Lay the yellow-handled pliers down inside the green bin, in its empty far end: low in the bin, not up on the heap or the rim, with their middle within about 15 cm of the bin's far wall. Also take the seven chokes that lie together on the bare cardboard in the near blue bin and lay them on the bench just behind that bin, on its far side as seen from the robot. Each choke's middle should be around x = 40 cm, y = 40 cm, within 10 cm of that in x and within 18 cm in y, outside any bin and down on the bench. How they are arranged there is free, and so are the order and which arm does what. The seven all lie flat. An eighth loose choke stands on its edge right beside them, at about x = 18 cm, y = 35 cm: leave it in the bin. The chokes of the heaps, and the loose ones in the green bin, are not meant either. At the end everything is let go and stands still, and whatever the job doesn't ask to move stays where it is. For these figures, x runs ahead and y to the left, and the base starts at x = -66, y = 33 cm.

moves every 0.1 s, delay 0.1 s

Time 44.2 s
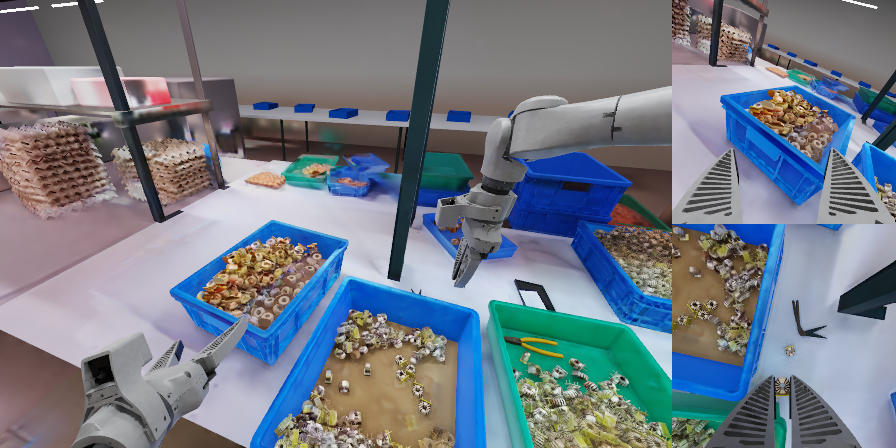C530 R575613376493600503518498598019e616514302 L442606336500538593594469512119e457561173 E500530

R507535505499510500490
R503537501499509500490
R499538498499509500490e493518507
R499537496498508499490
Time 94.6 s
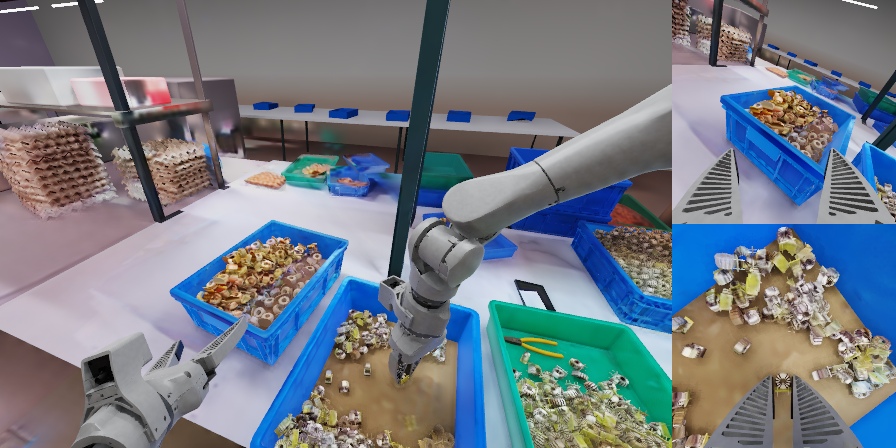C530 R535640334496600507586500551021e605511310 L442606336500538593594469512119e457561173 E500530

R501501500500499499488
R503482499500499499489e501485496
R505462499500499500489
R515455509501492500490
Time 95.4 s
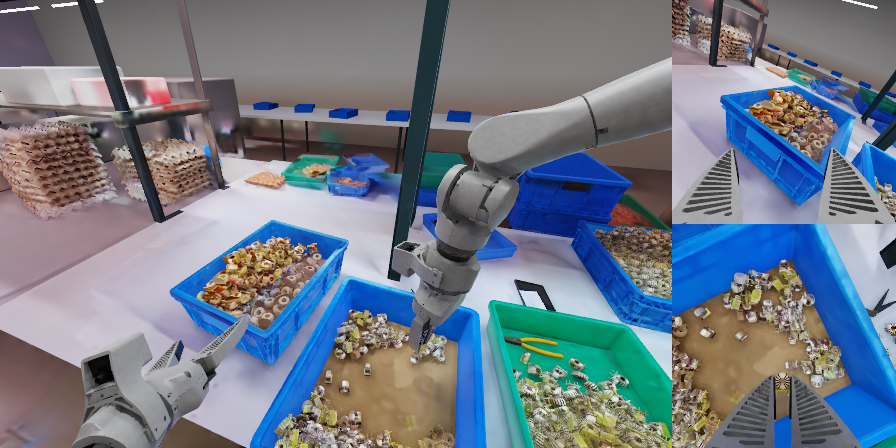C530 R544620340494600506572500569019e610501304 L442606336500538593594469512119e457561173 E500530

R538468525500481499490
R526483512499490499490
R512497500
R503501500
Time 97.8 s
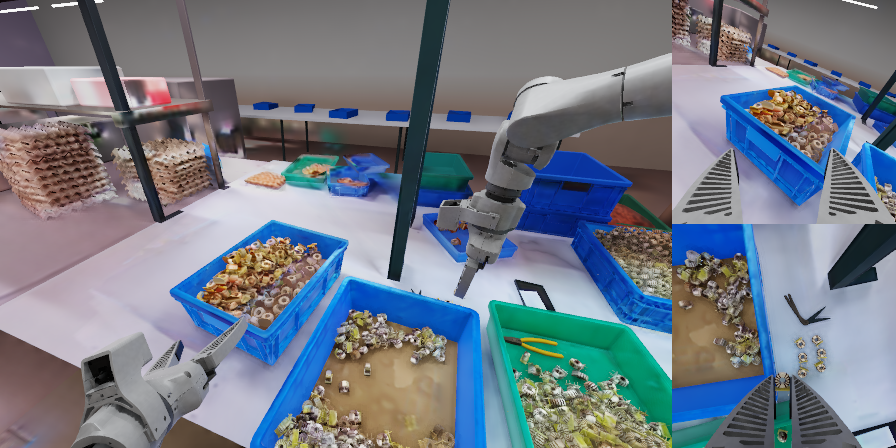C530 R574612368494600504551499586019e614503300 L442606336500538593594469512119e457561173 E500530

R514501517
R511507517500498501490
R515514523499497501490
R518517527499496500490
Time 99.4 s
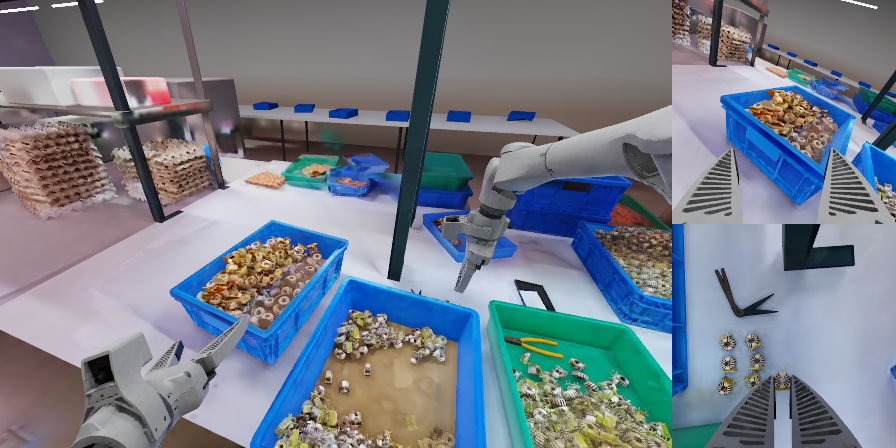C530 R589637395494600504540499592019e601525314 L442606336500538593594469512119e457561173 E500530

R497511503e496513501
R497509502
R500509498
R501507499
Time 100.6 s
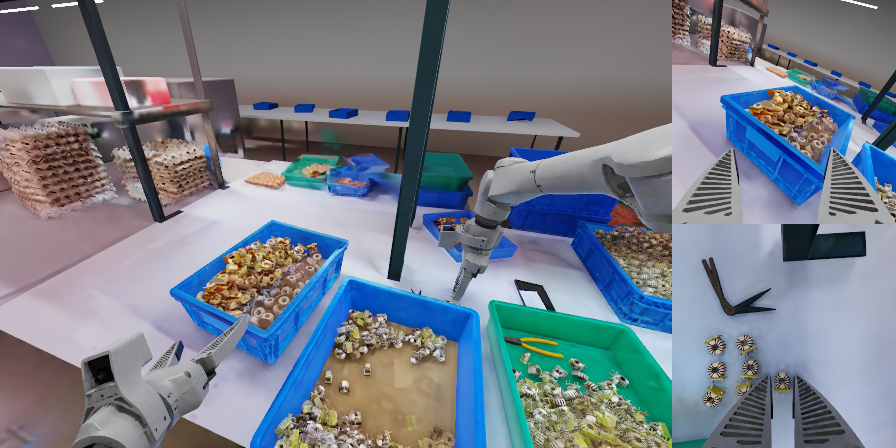C530 R589644397494600504539499592028e599532315 L442606336500538593594469512119e457561173 E500530

R498500500
hold
hold
hold
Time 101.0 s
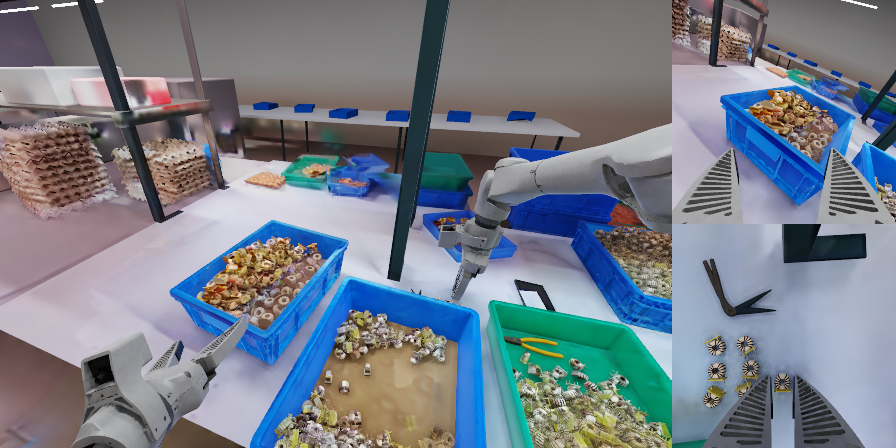C530 R589644397493600504539499592028e599531315 L442606336500538593594469512119e457561173 E500530

hold
R501483499
R502465499
R506449501
R508443502
R509440501501501499509
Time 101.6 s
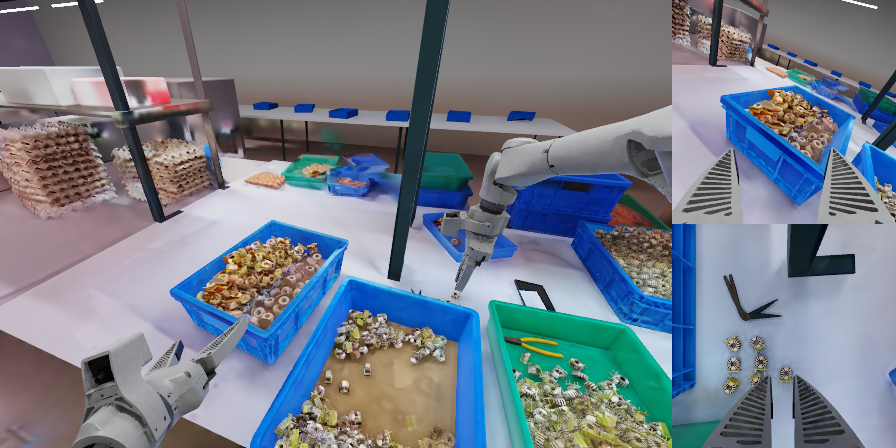C530 R588631395492600502538501592028e602523314 L442606336500538593594469512119e457561173 E500530

R510440499501501499509
R511441495501501499540
R513443492501501499540
R509464496501501499532
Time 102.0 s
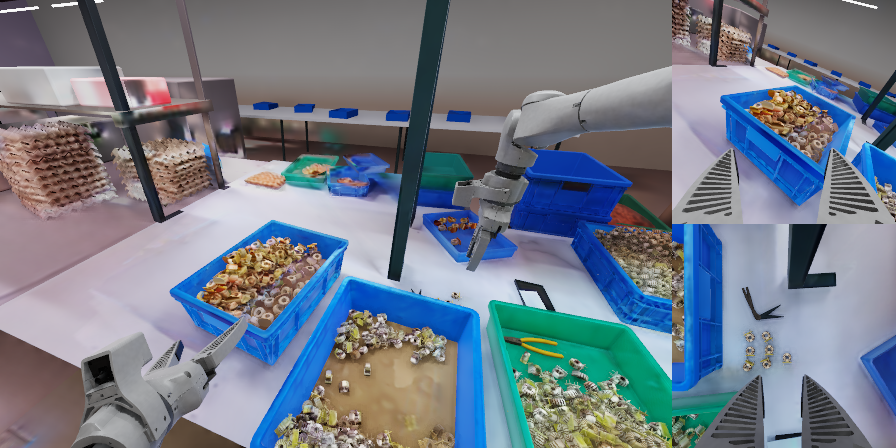C530 R591609393492600502538501592060e605511310 L442606336500538593594469512119e457561173 E500530

R505485500502500499515
R504498500501500499507
R505499501
R505499501
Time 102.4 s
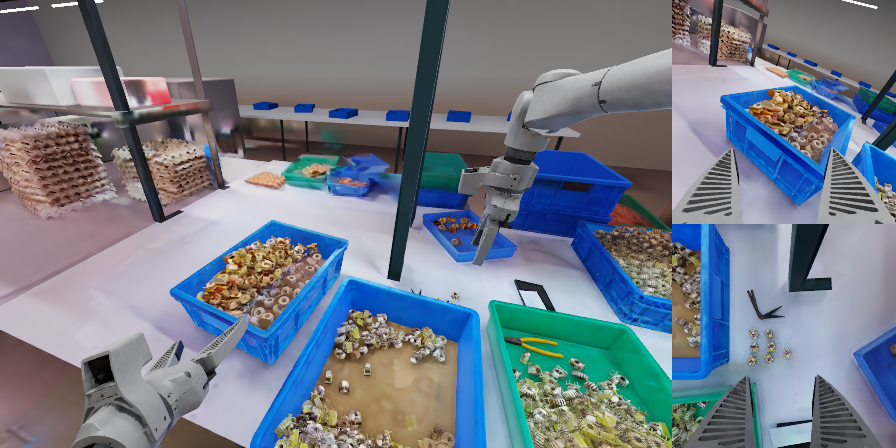C530 R591603392492600503538500593083e607506308 L442606336500538593594469512119e457561173 E500530

R505499501
R504499501
R502499501
hold
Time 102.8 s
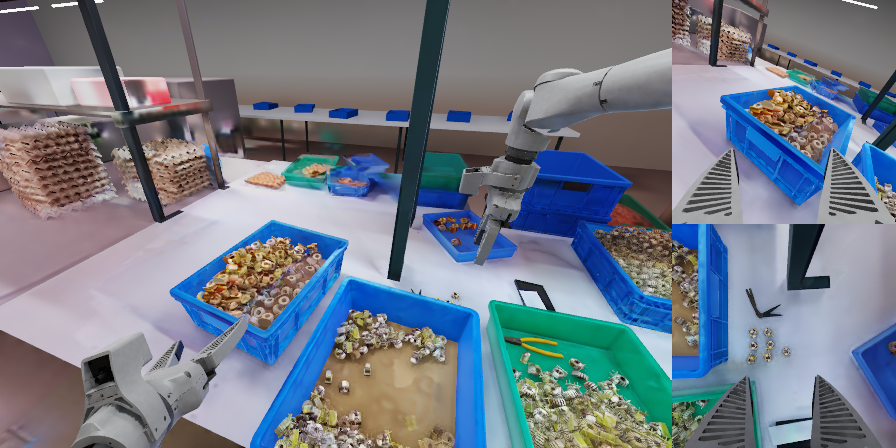C530 R592603392493600504538499592083e607506308 L442606336500538593594469512119e457561173 E500530

hold
hold
hold
hold
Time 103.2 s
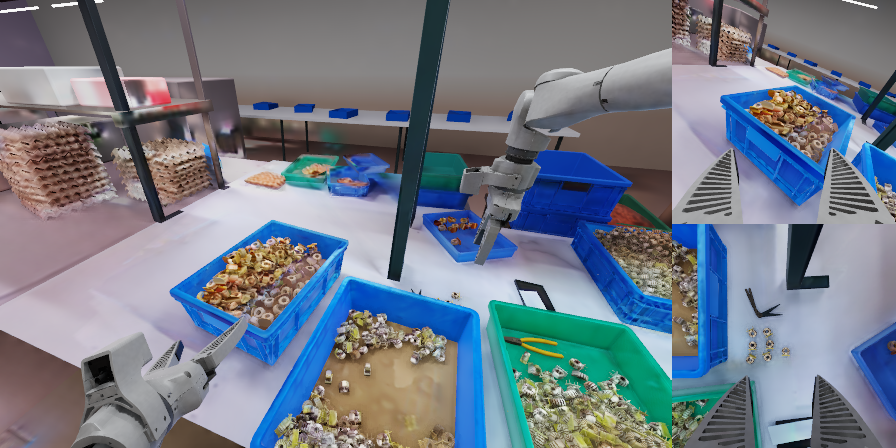C530 R593603392493600504539499592083e607506308 L442606336500538593594469512119e457561173 E500530

hold
hold
hold
hold
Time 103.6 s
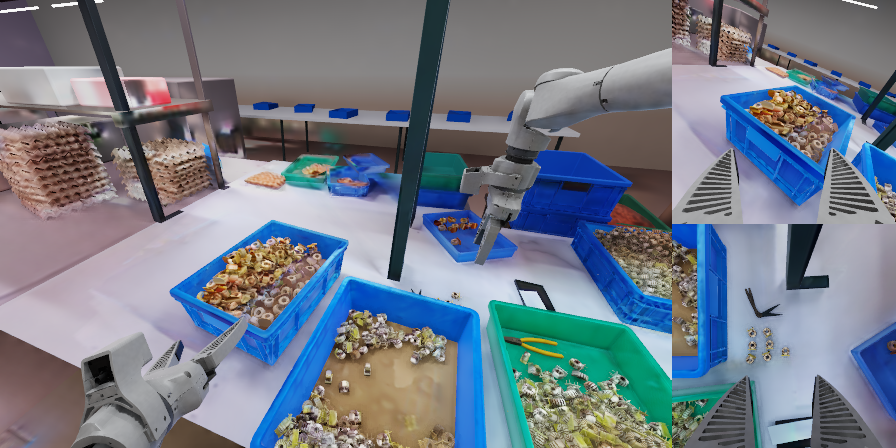C530 R593602392493600504539499592083e607506308 L442606336500538593594469512119e457561173 E500530

hold
hold
hold
hold
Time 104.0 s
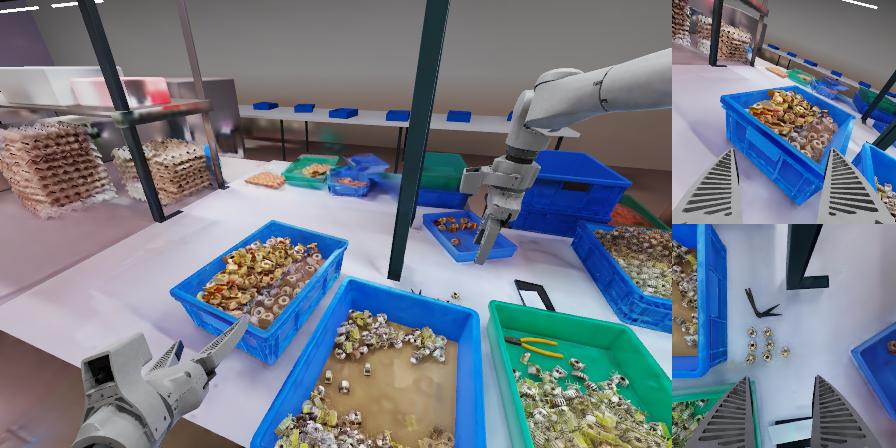C530 R593602392493600504539499592083e607506308 L442606336500538593594469512119e457561173 E500530

done
